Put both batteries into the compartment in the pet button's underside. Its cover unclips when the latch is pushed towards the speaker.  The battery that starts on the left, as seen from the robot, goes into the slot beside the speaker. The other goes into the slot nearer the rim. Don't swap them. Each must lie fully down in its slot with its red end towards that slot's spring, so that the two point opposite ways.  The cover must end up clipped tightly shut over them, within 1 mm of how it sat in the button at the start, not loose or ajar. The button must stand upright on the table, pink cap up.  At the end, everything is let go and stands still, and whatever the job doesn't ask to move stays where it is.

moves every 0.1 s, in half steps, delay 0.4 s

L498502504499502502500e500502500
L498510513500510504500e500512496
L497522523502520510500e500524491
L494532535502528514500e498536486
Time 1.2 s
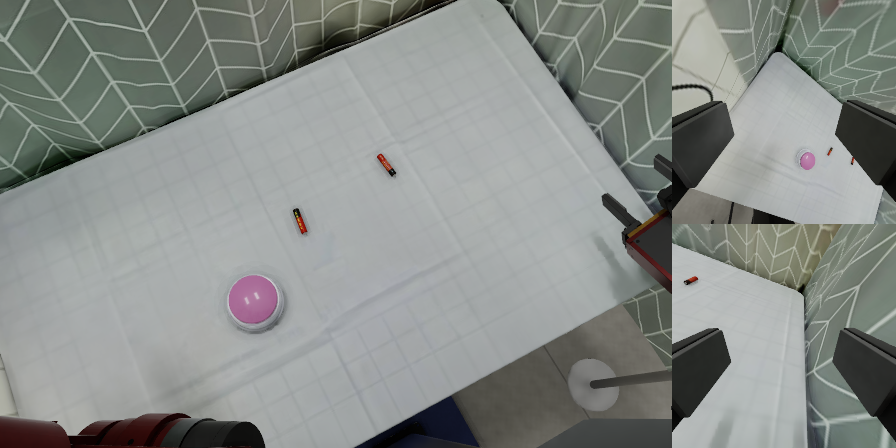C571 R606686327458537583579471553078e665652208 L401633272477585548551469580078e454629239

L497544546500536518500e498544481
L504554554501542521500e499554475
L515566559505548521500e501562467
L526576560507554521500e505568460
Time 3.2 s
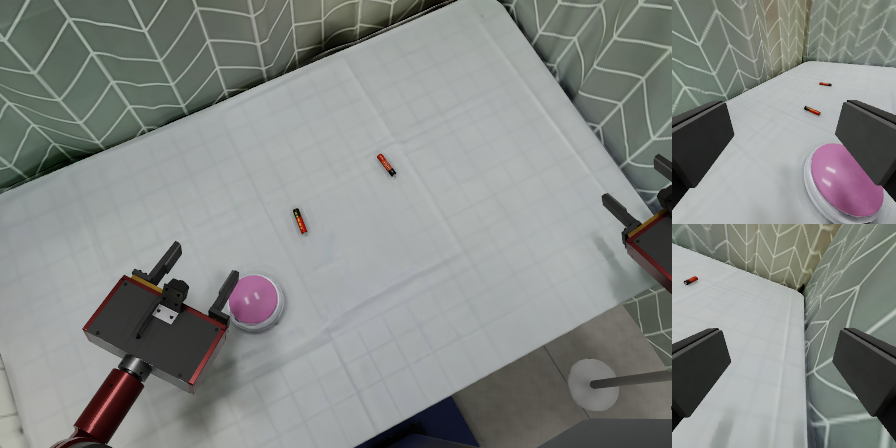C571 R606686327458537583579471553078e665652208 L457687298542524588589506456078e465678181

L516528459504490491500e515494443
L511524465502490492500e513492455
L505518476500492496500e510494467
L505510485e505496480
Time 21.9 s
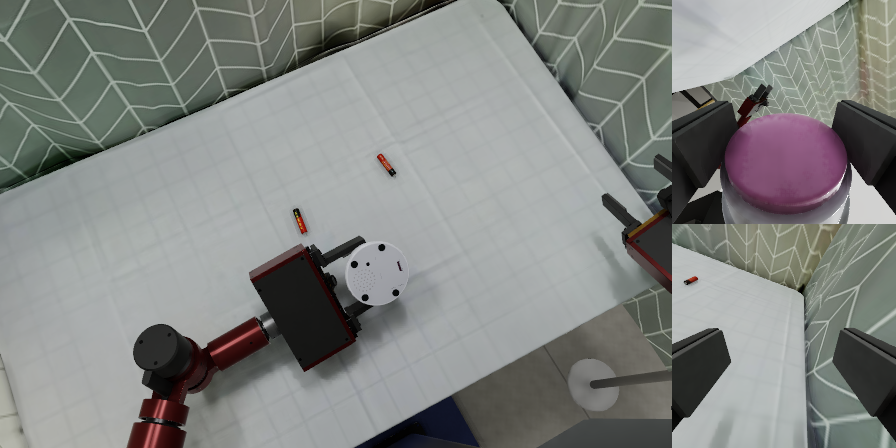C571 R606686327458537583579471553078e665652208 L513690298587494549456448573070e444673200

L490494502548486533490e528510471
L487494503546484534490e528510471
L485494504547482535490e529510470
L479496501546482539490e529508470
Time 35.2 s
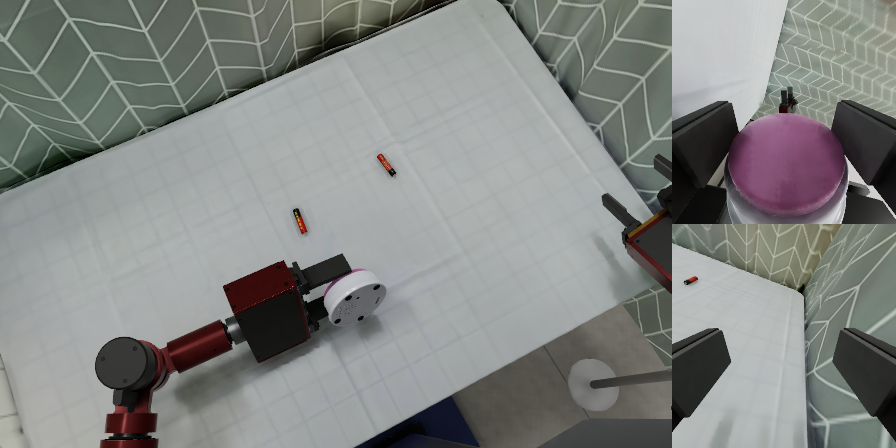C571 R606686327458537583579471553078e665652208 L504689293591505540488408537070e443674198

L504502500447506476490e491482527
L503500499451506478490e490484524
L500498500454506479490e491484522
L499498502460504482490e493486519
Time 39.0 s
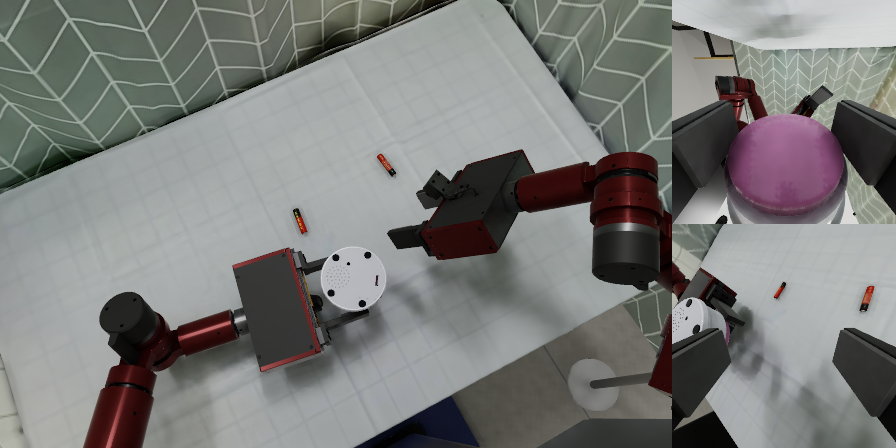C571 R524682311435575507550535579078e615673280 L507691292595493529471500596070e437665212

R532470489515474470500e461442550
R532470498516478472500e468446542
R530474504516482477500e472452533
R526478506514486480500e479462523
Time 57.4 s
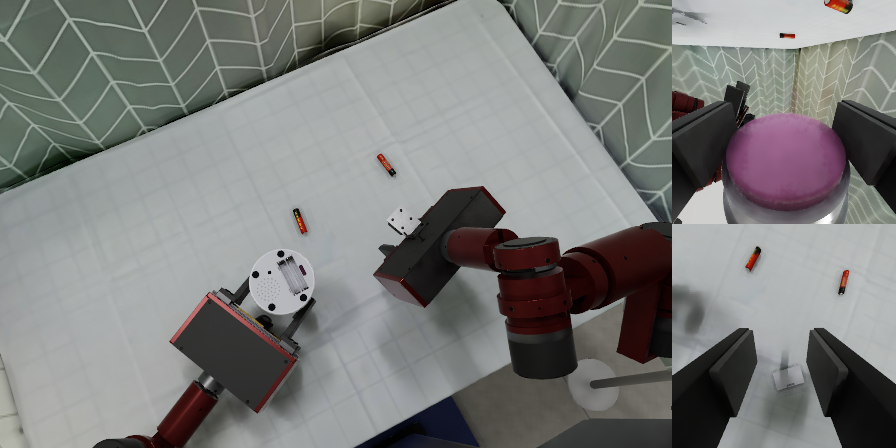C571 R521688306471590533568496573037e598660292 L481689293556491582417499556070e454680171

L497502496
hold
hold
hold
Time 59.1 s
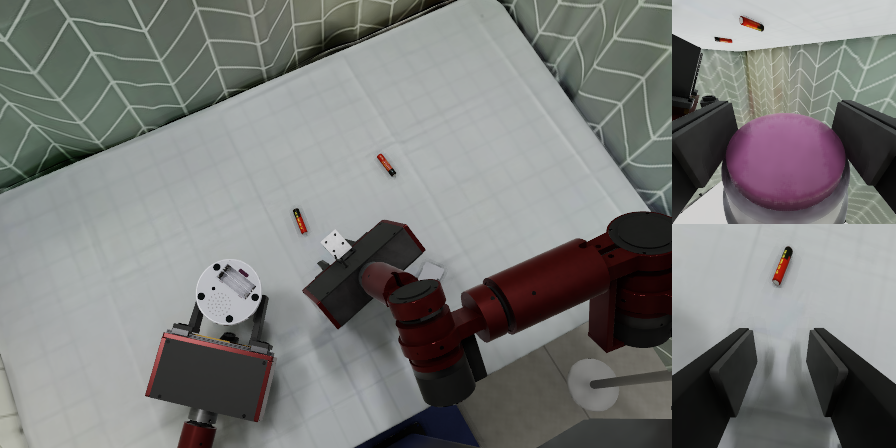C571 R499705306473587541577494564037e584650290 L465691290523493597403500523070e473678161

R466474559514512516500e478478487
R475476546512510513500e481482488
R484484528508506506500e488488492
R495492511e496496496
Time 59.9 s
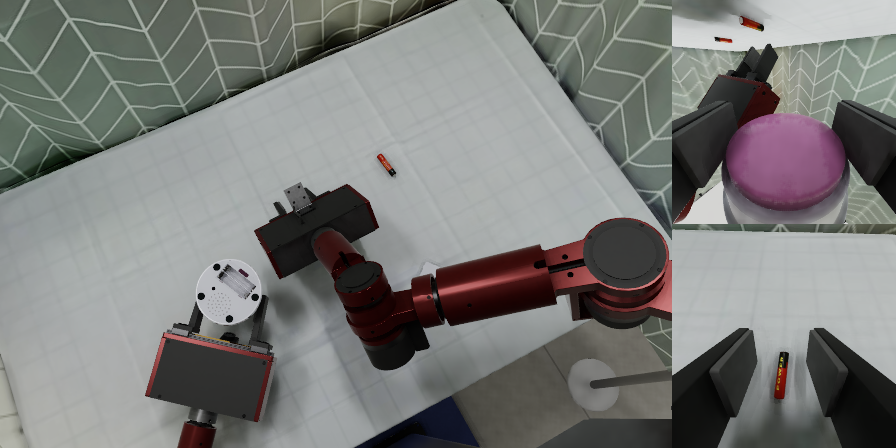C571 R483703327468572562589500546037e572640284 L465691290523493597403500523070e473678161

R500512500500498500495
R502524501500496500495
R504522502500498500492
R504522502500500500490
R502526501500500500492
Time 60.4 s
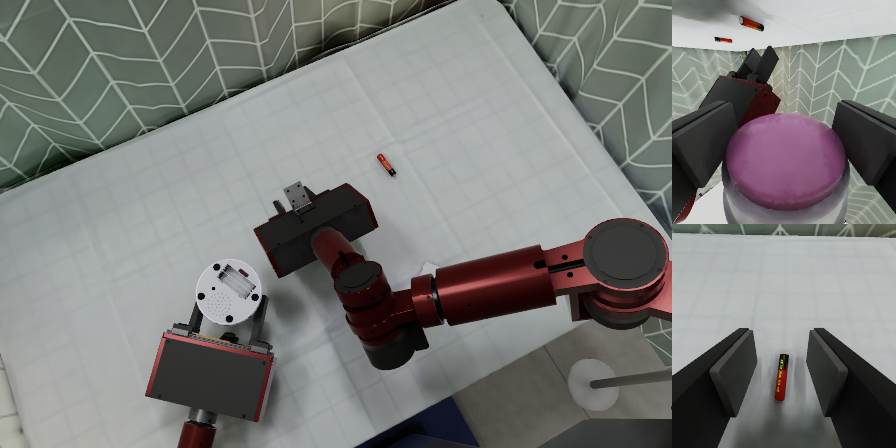C571 R483703327468572562589500546036e572640284 L465691290523493597403500523070e473678161

R501516498
R501510498
R500512500
R500510500
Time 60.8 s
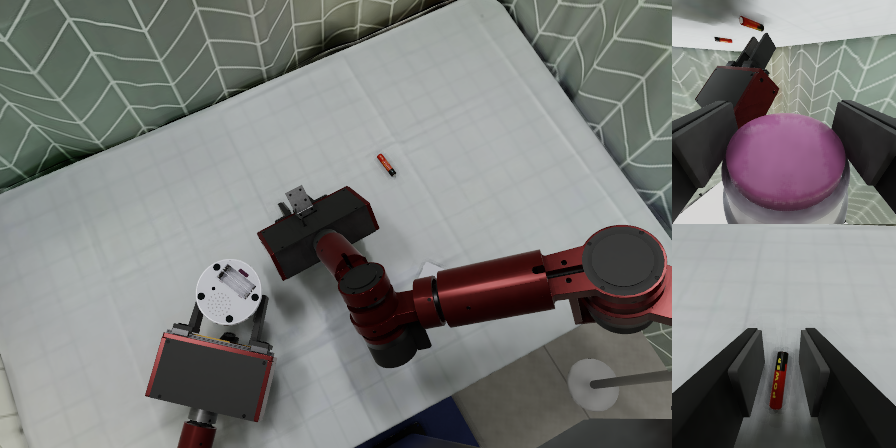C571 R483708328467572561588500548025e573642283 L465691290523493597403500523070e473678161

R499506497
R499504497500500500495
R500502500500500500495
R500500500500500500490
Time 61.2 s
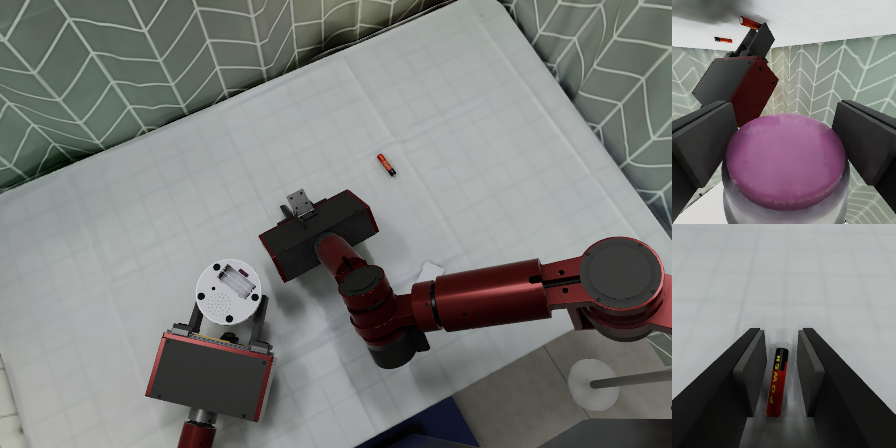C571 R484711328467572561588500548022e572643280 L465691290523493597403500523070e473678161

R500500500500500500491
R500500500500500500493
R500500500500500500495
R500500500500500500495
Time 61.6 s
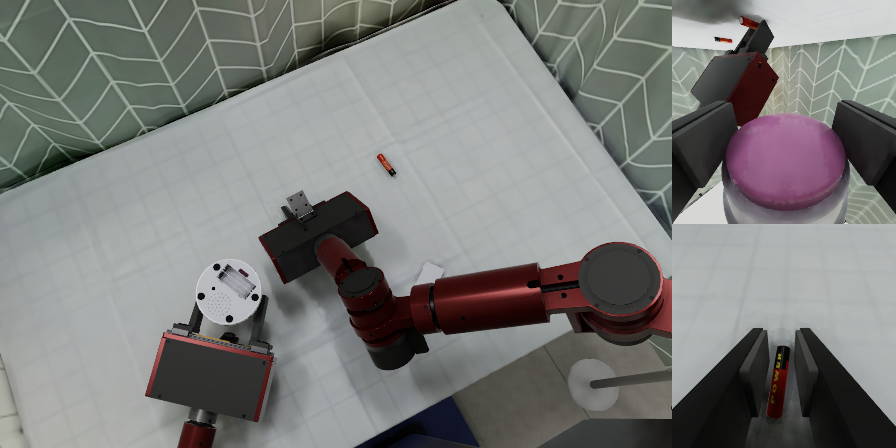C571 R483712327467572561588500548016e572643279 L465691290523493597403500523070e473678161

R500500500500500500495
R500500500500500500495
R500490500500500500505
R500480500
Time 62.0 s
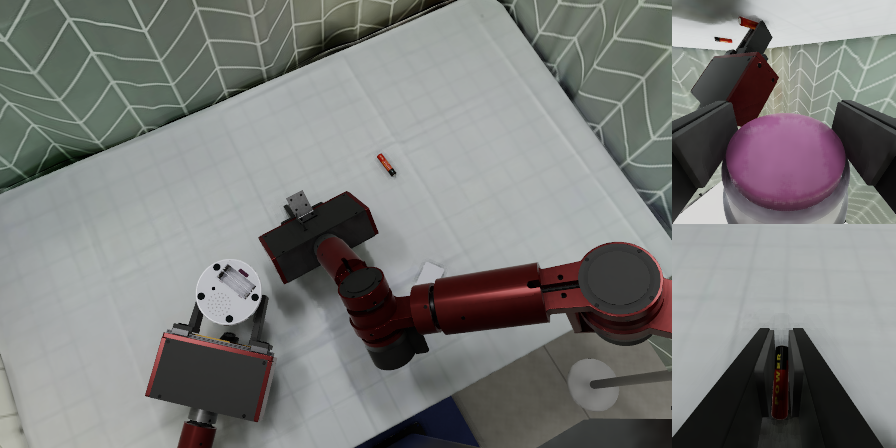C571 R483712327467572561588500548009e572643280 L465691290523493597403500523070e473678161

R499452502506490505500
R498430504513478509500
R502424510517476511500e557514573
R503424508517478511500e552516553
R504428502515478510500
R502426505518476509500
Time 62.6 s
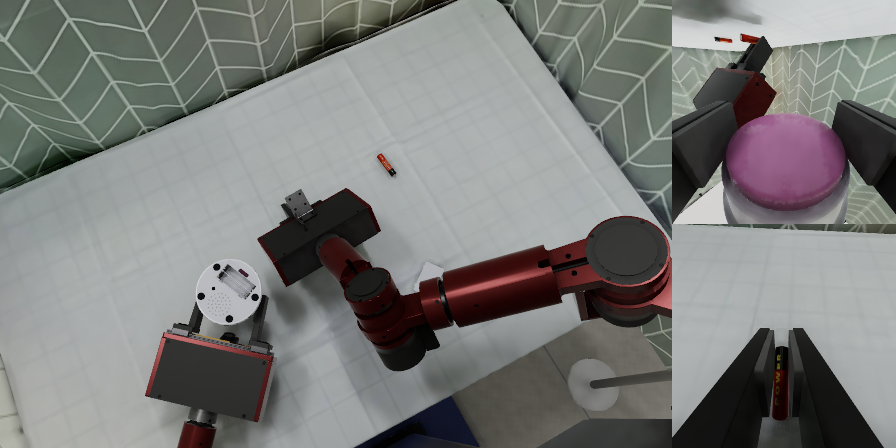C571 R483704326462569562585500553009e576642287 L465691290523493597403500523070e473678161

R502424505518476509500
R500424504517476511500e546514528
R502456505509488504500e528520507
R505496503
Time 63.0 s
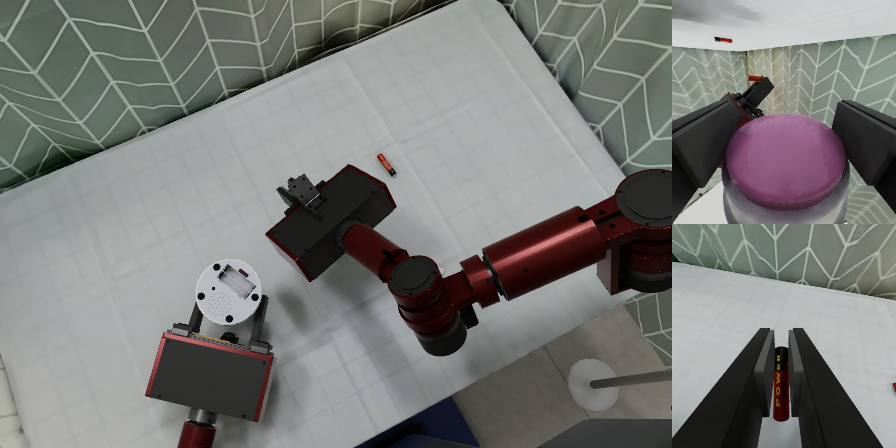C571 R483688327445557561574498567009e587644300 L465691290523493597403500523070e473678161

hold
hold
hold
R479490453499498502500e473486491
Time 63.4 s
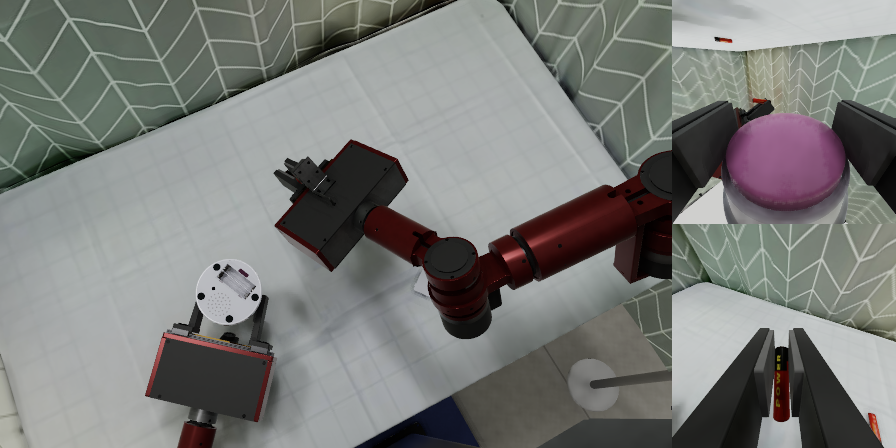C571 R483676328436549559565495576010e593645306 L465691290523493597403500523070e473678161

R443468355498494504500e416450462
R433452290504490504500e380420435
R456460328510490503500e406432437
R481480421508494502500e459468466
R496494482
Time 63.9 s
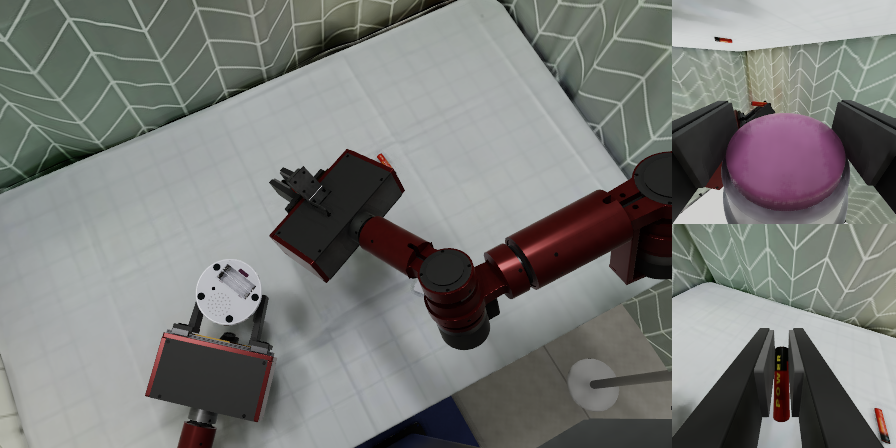C571 R480675319435549558565496576009e589642303 L465691290523493597403500523070e473678161

hold
hold
hold
R488500501
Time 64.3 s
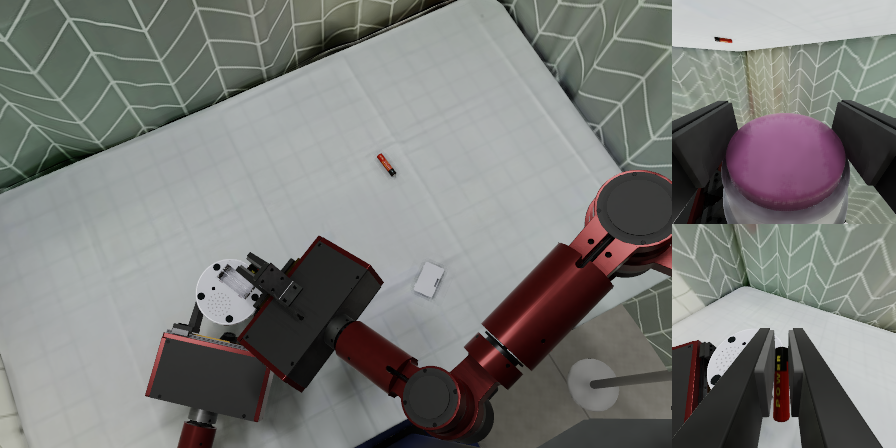C571 R473669293432546557562494578009e574632294 L465691290523493597403500523070e473678161

R476502499
R471502499e494524468
R471502499502500501500e498534463
R473508496
R473506496501500503500
R472502497e494518463
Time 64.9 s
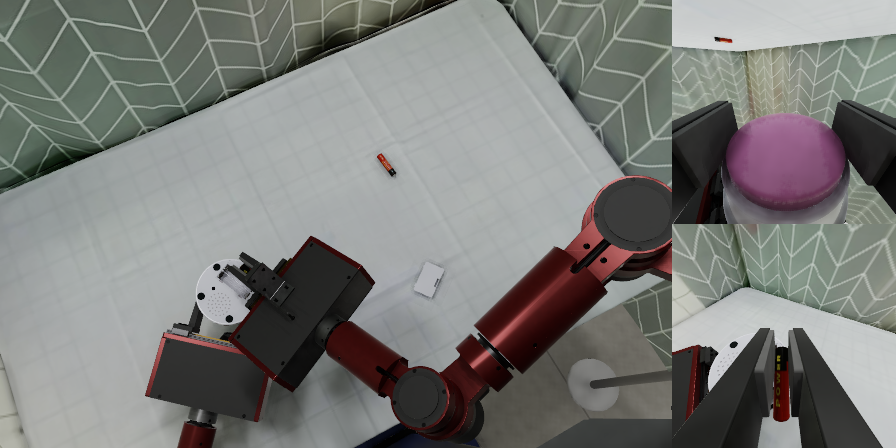C571 R469669293432545558562494578009e572632292 L465691290523493597403500523070e473678161

R479502498e496524462
R487518498
R491524504
R494526508
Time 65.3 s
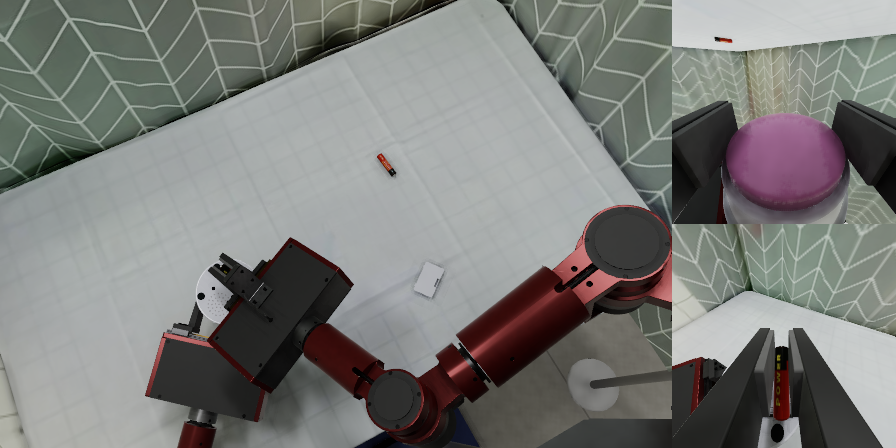C571 R463670293431544558562494578009e571636286 L465691290523493597403500523070e473678161

R495518506e503518481
R500510500e506520483
R507512495
R506510496
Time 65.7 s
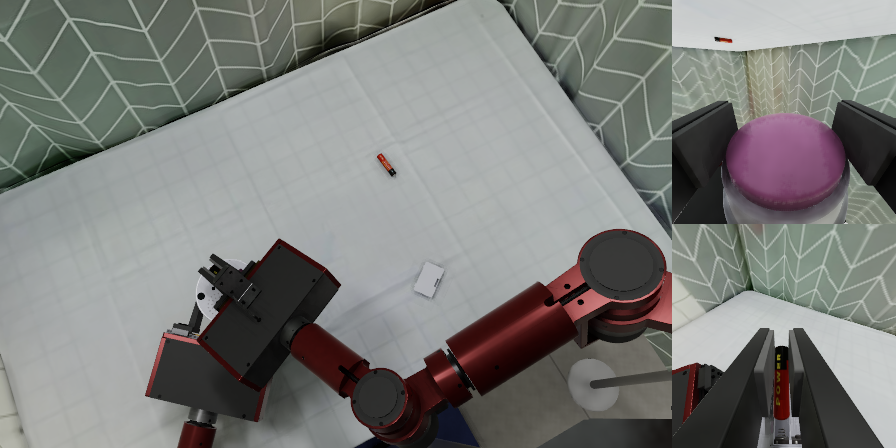C571 R460673294431544558562494578010e571639281 L465691290523493597403500523070e473678161

R506508496
R507506495
R506506496
R504504496
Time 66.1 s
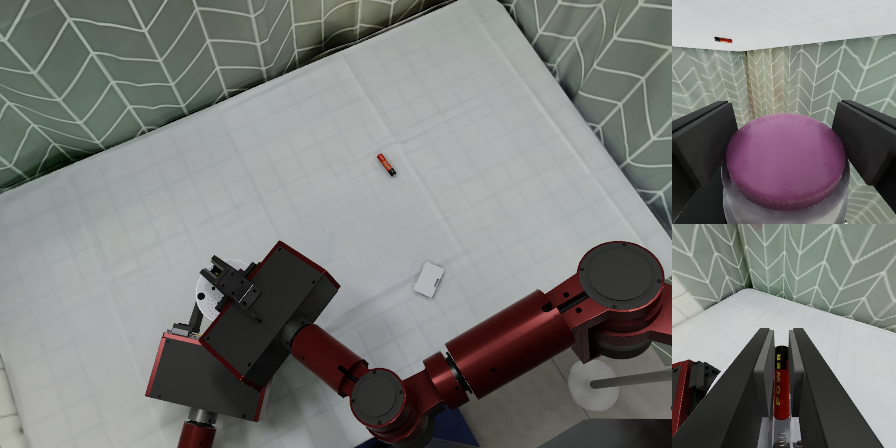C571 R460675294431544558562494578010e572642279 L465691290523493597403500523070e473678161

R504502496
R504502497e504510493
R504502497e504510491
R504504497
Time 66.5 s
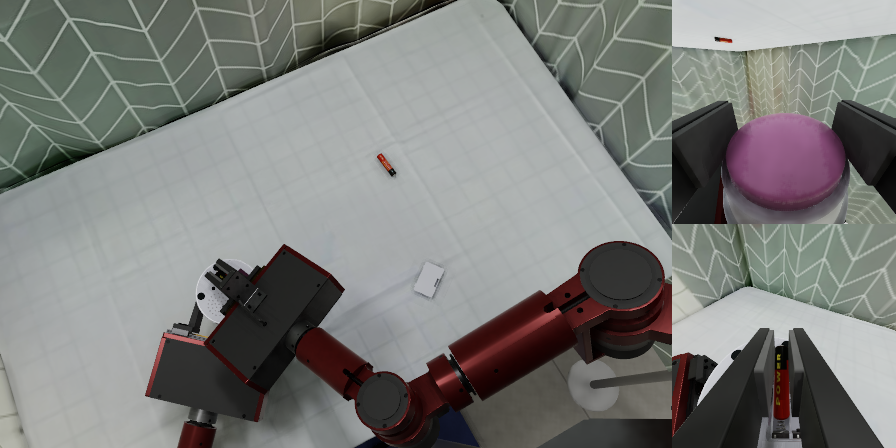C571 R462677293431544558562494578010e573643279 L465691290523493597403500523070e473678161

hold
R500500500500500500514
R500500500500500500508
hold
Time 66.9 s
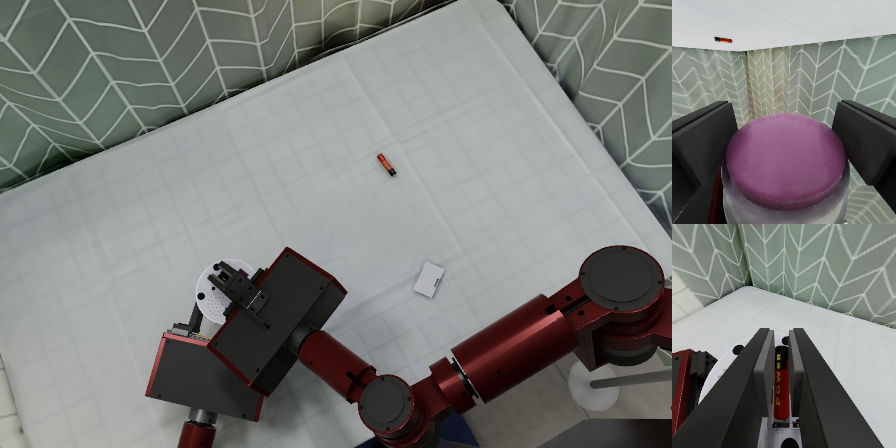C571 R462677292431544558562494578010e573645278 L465691290523493597403500523070e473678161

hold
hold
hold
hold
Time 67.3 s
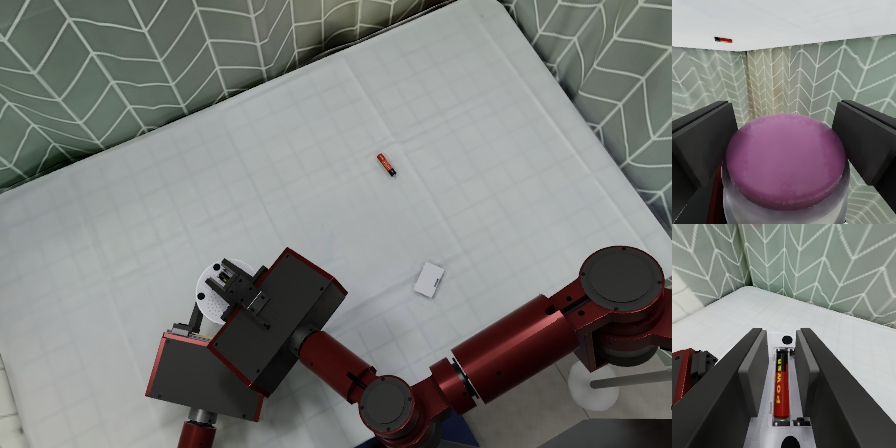C571 R463677292431544558562494578019e573645278 L465691290523493597403500523070e473678161

R504486497
R505474494
R518458509492508494518
R529446526482516487518
R515464514487508494505
R499488502
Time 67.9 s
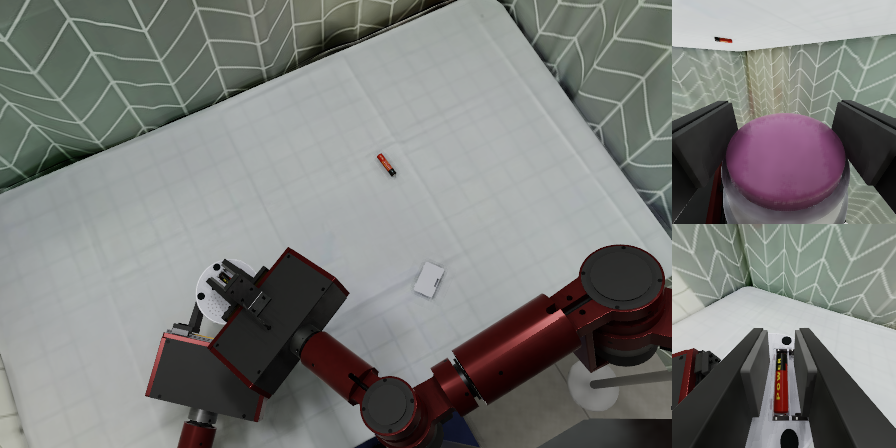C571 R463675292431544558562494578018e573644279 L465691290523493597403500523070e473678161

hold
hold
hold
hold
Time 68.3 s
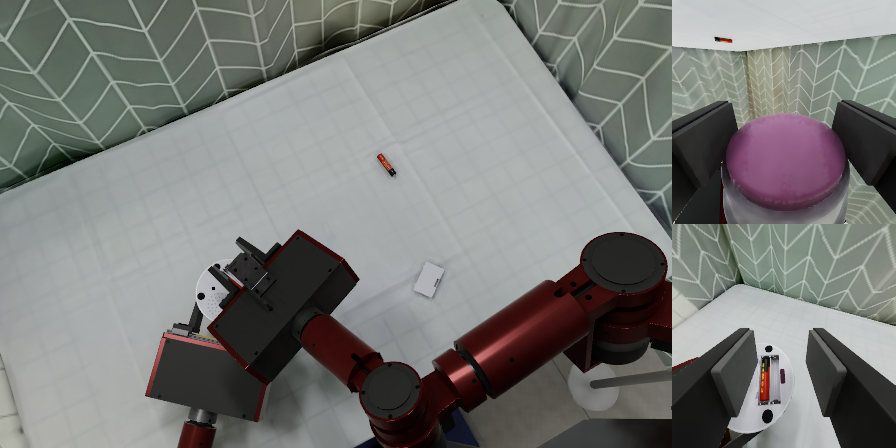C571 R467668295438552559567496574036e572641281 L465691290523493597403500523070e473678161

R509506513496502498500e504504504
R531528549490508493500e518518518
R563558594481514484500e538534530
R595582628474520480500e556548539
R622596644471524479500e573556541
R647604645469524478500e584558538
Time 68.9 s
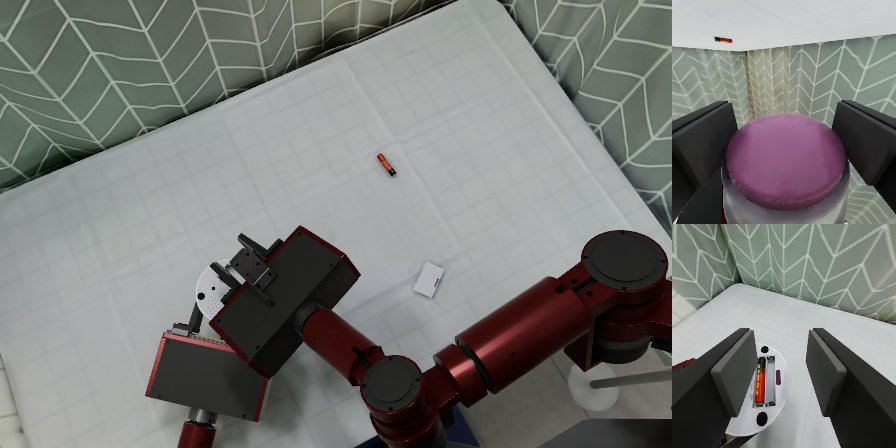C571 R469669298439554558568497573036e574643282 L465691290523493597403500523070e473678161

R659602633471524481500e589556531
R654590613476522486500e585548522
R630570585480516490500e570536513
R583542548487510494500e544522506
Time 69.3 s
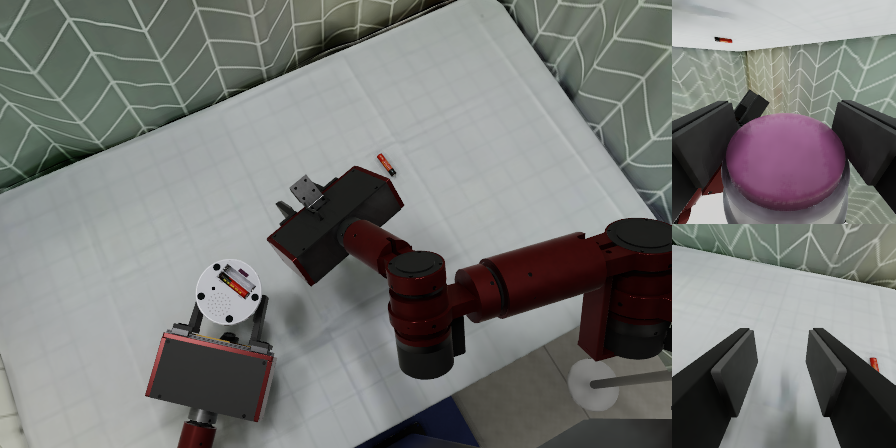C571 R490686324457572554577498564036e586652290 L465691290523493597403500523070e473678161

R534518517495504497500e517508502
R505504503
hold
hold
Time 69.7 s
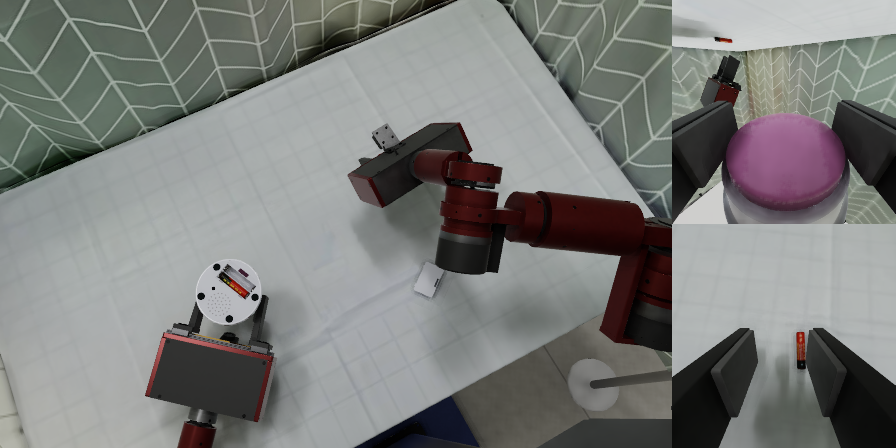C571 R518702345471584546585500553036e600661294 L465691290523493597403500523070e473678161

hold
R504512502500498500495
R506524501500496500495
R506522501501498498492
R504522500501500498490
R500526500500500500490
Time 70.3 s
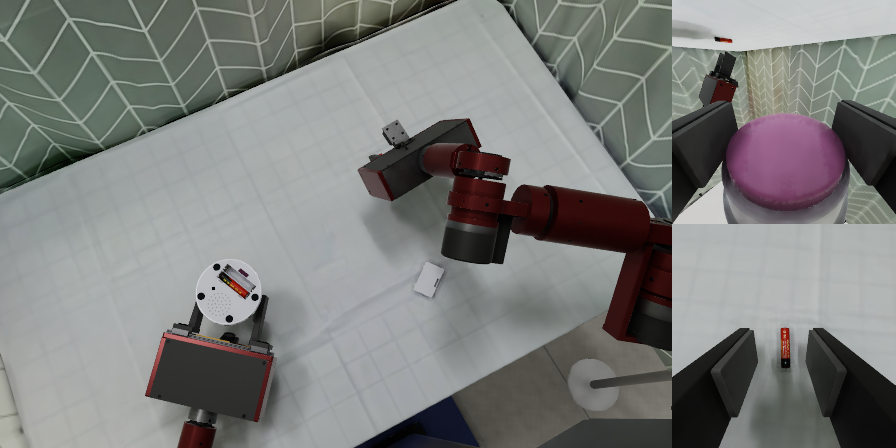C571 R521704346472585545585500553035e602662294 L465691290523493597403500523070e473678161

R500524500500500500494
R503518499
R503512499
R502506501
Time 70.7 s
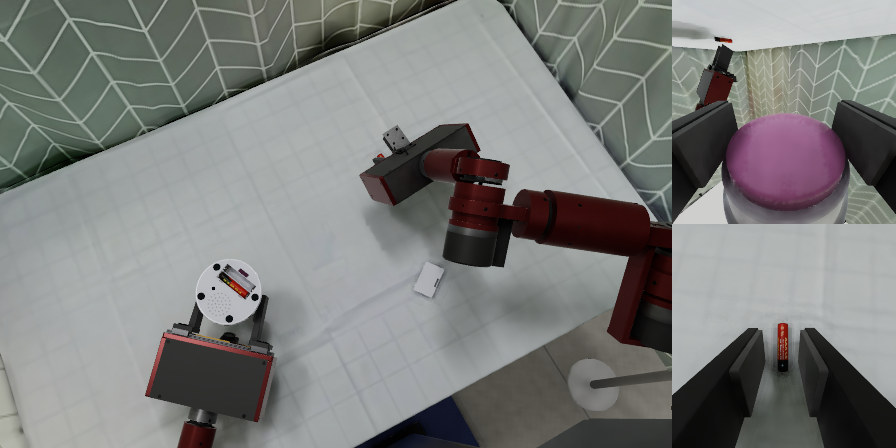C571 R521709347471585545584500554023e604663293 L465691290523493597403500523070e473678161

R500502500500500500495
R500502500500500500495
R500502500500500500491
R500500500500500500492
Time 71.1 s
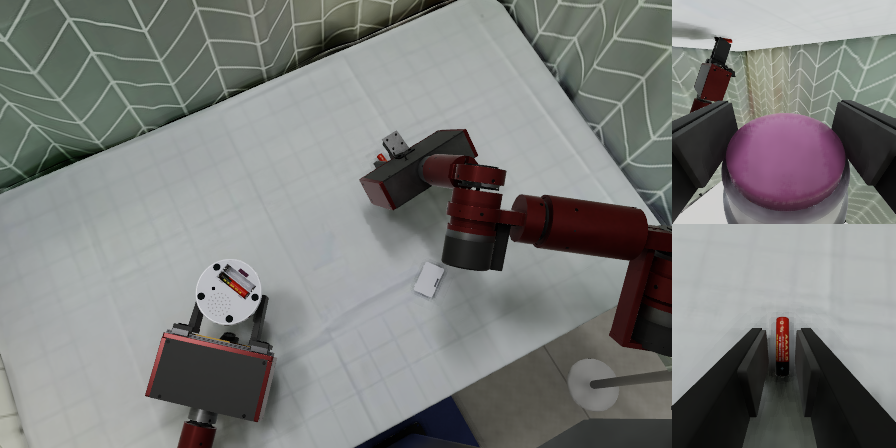C571 R521712347471585545584500554020e604663293 L465691290523493597403500523070e473678161

R500500500500500500495
R500500500500500500495
R502500501500500500495
R502500501500500500505
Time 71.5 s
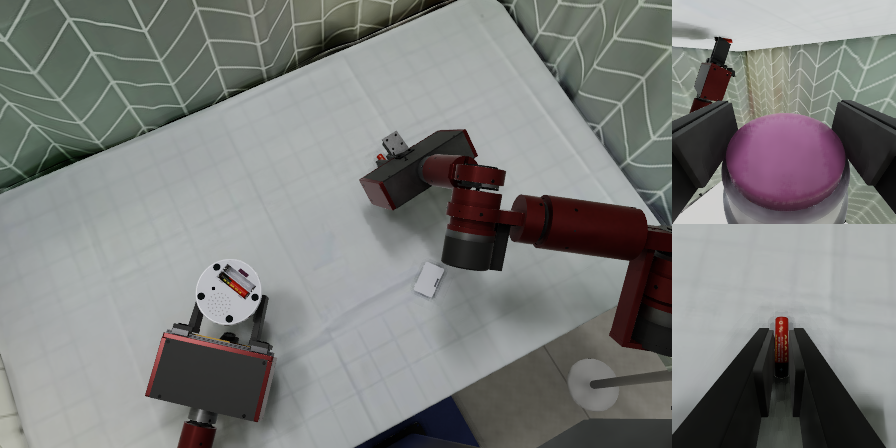C571 R521712347471585545584500554010e604664292 L465691290523493597403500523070e473678161

hold
R500490500
R500480500
R498454499495492493500
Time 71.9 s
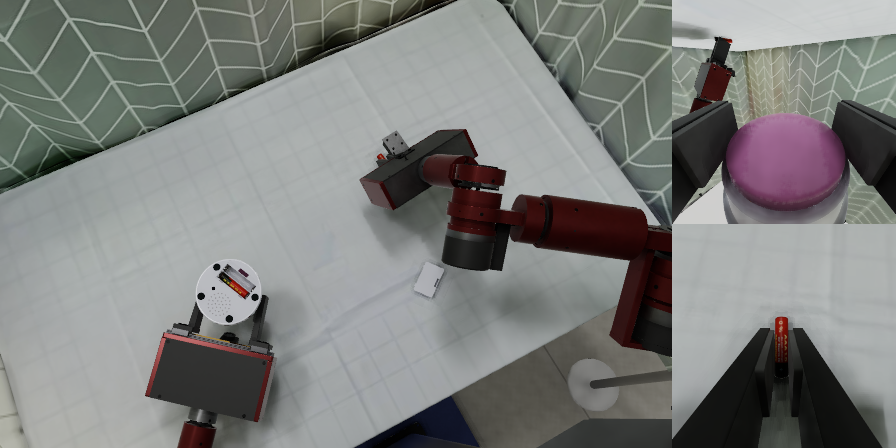C571 R521712347471585545584500554009e605663293 L465691290523493597403500523070e473678161

R498432499491482487500
R494416504492480489500
R496418503490480488500
R496418503491480487500
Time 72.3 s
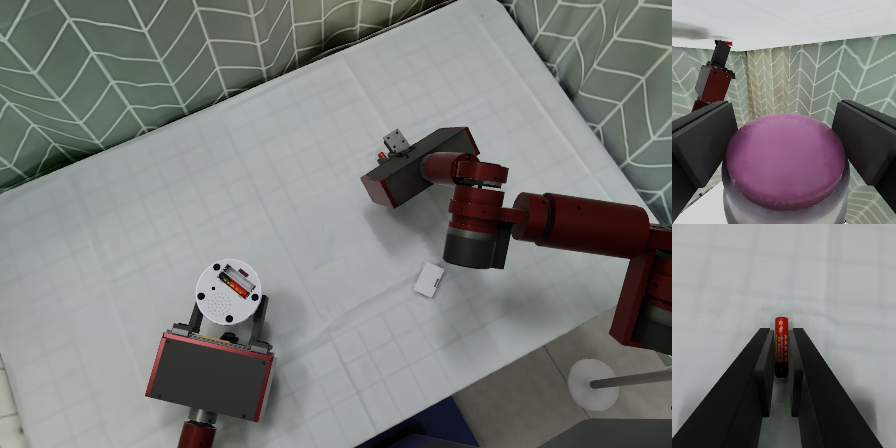C571 R522709346472586543583499555009e604662294 L465691290523493597403500523070e473678161

R496416504491480487500
R494418504491480487500
R495418502493480487500
R496450503496488494500
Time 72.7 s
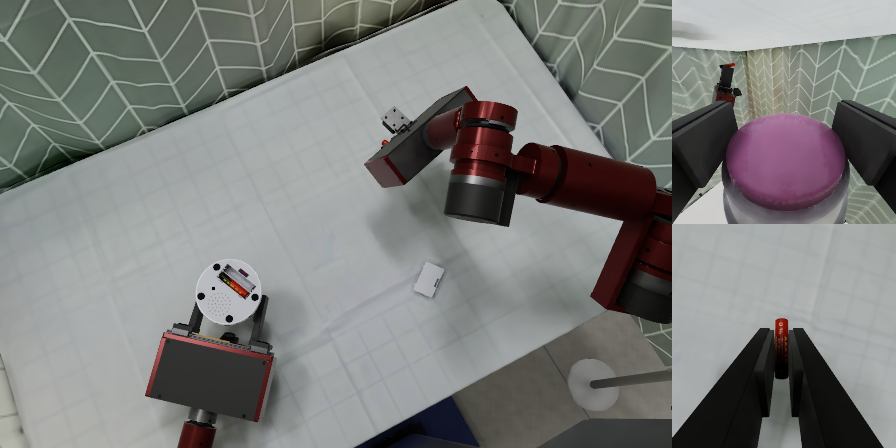C571 R522694346476592532574495568009e598653302 L465691290523493597403500523070e473678161

R496482504
hold
hold
hold
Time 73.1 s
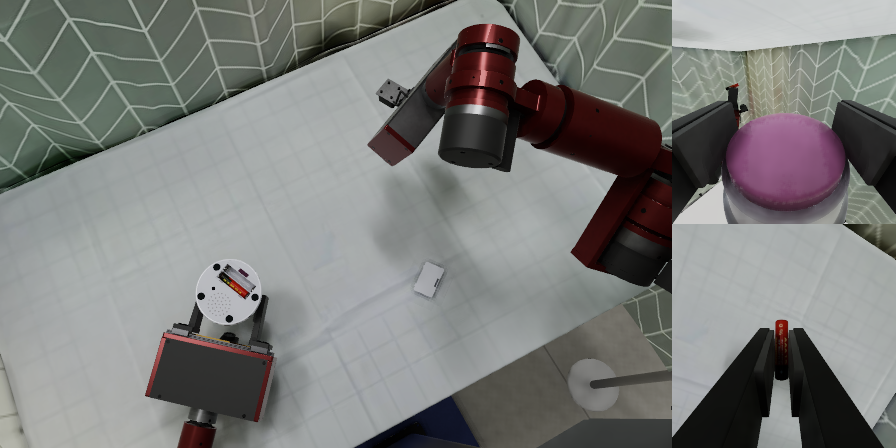C571 R522679346481596523563493578010e592641308 L465691290523493597403500523070e473678161

L515500510e502500505
L553502533e511500519
L596500555503500499490e521496535
L623496562e525494544
L621496554498502499490e524494541
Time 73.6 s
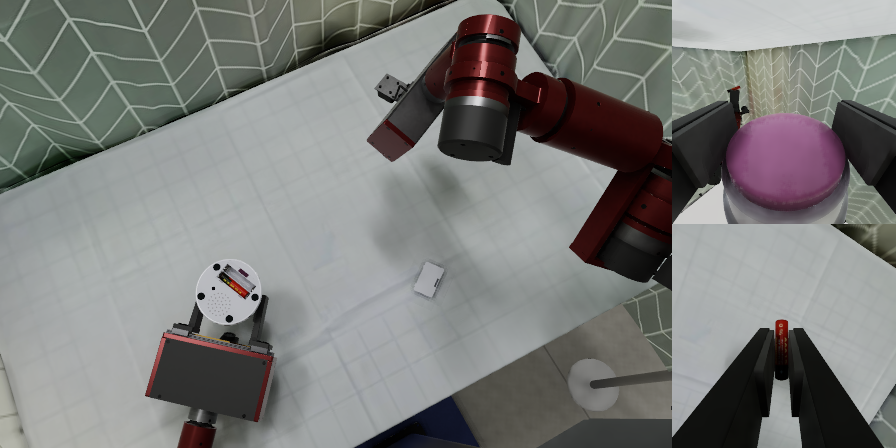C571 R522678346481596523562493578010e591640309 L465691290523493597403500523070e473678161

L584494533e516494526
L536494513e507498513
L508498502
hold
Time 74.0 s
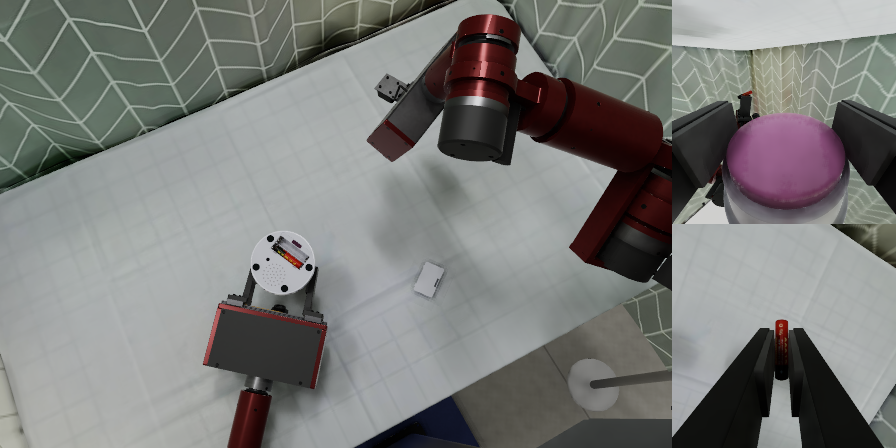C571 R522677346481596523562493578010e591640309 L485691301522493597402500522070e476677167

hold
hold
R487496482e491498496
R453490434497500501500e470488480
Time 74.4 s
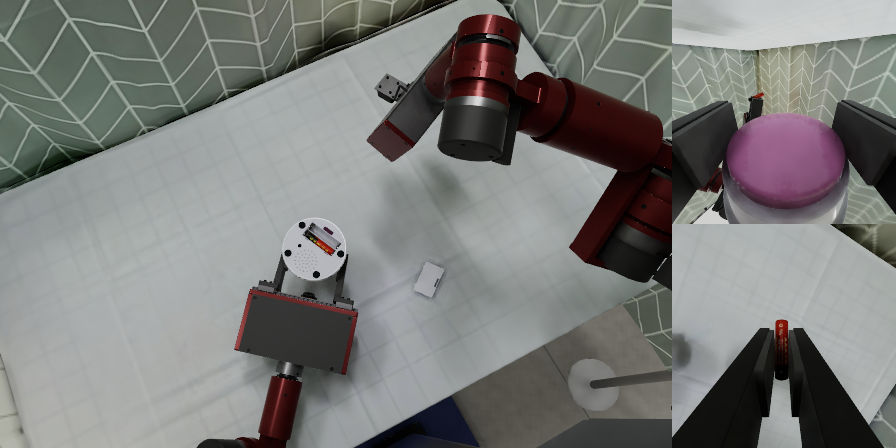C571 R522677346481596523562493578010e590639308 L493691304523493597403500523070e478676170

R419480376e445478463
R408474340e430470447
R417474331e431468441
R439480353e445472445
R464486406503498499500e465482462
R488494462e486492484
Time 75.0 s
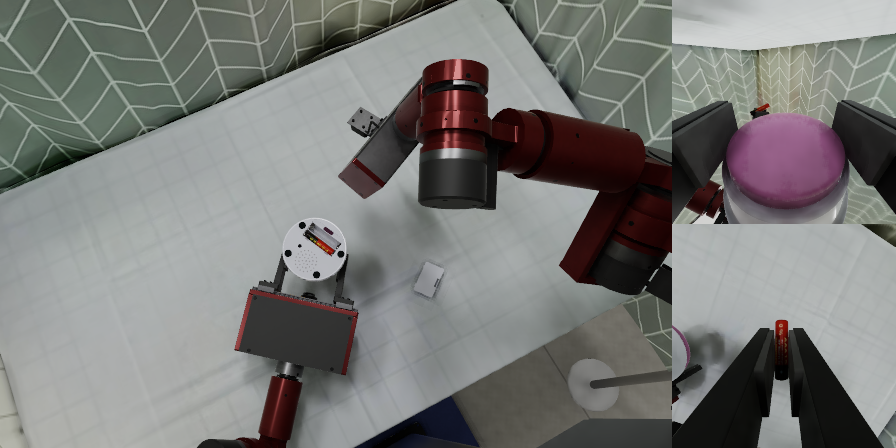C571 R510675328481596521563495577009e583636303 L493691304523493597403500523070e478676170

R497498492
hold
hold
hold
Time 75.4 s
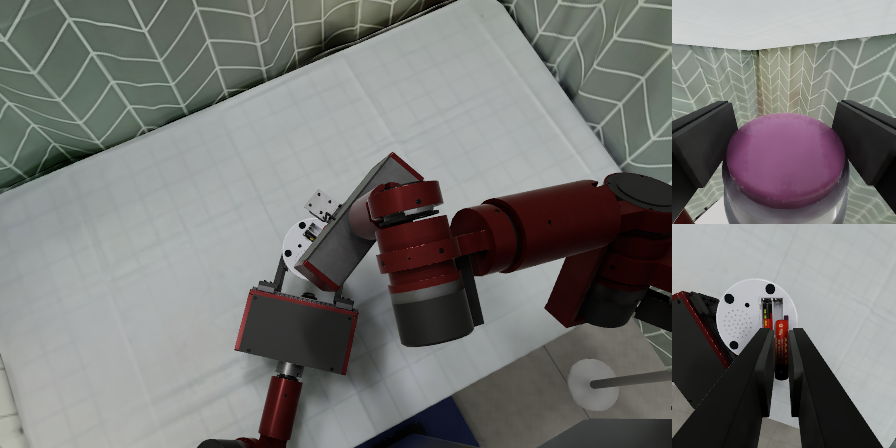C571 R500671303481596522562494578009e573632294 L493691304523493597403500523070e478676170

R499512502502500501500
R496524504
R496522503502500501500
R497518505
R495518506e500516487
R495516506e497514483
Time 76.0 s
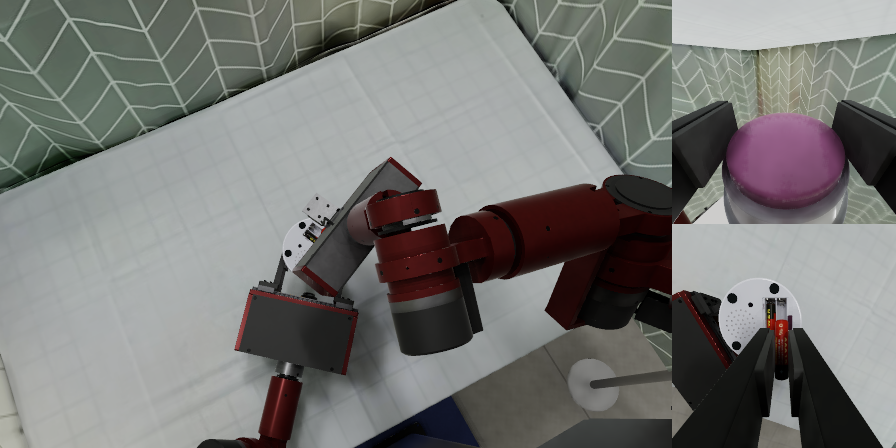C571 R499673303481595523562494578009e573632294 L493691304523493597403500523070e478676170

R496514500
R496510504
R493508505
R494504504
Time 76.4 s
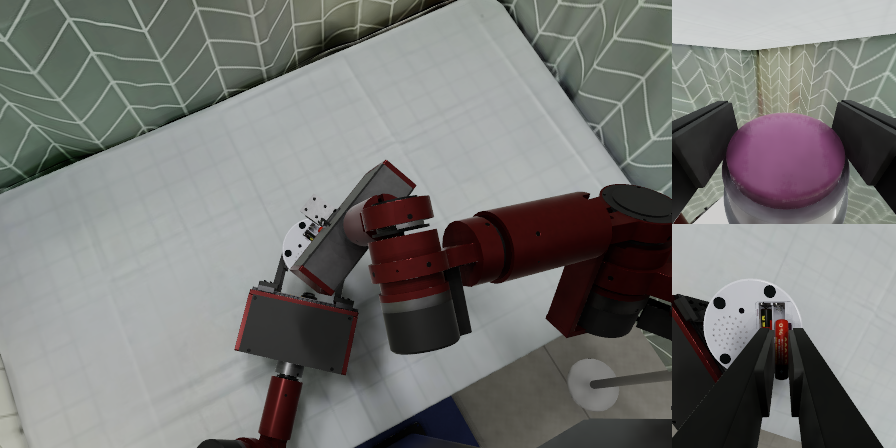C571 R498677305481595524562493578009e574634292 L493691304523493597403500523070e478676170

R496502504
R496502504
R496502504
R496500503
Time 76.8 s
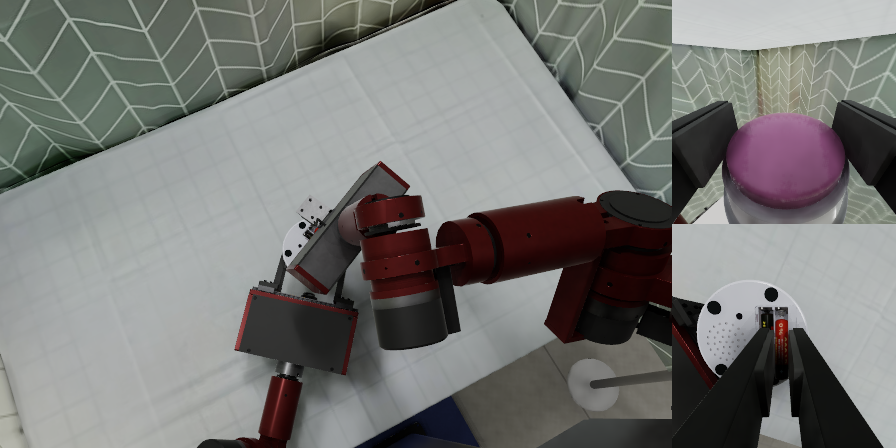C571 R497679305481595524562493578009e573635291 L493691304523493597403500523070e478676170

R496500503
hold
hold
R500500500500500500514
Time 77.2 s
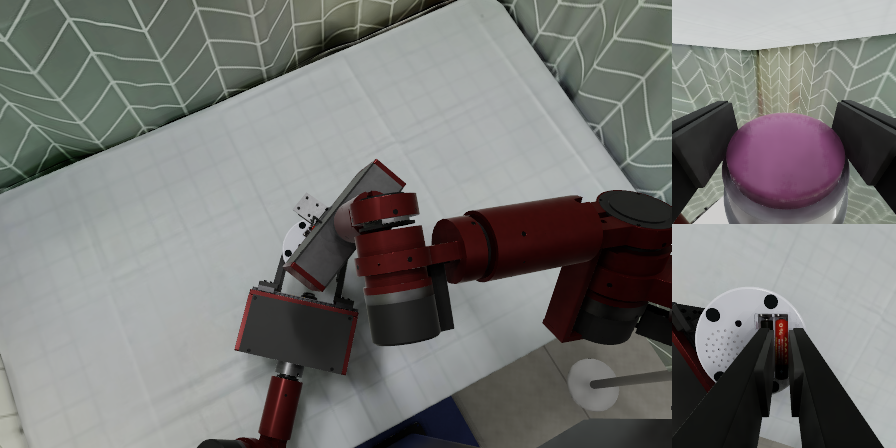C571 R496679306481595524562493578010e573634291 L493691304523493597403500523070e478676170

R500500500500500500508
hold
hold
hold
